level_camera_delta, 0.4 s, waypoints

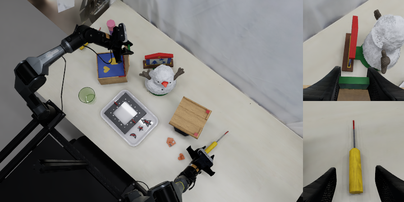R 270 1210 43, 61 58 54, 66 1 -75, 50. L -97 1019 496, 68 73 8, 11 1 -99, 34. Camera 1273, 0 97 24, 100 0 0

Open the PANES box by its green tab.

R500500500500500500500 L514502502500499499494
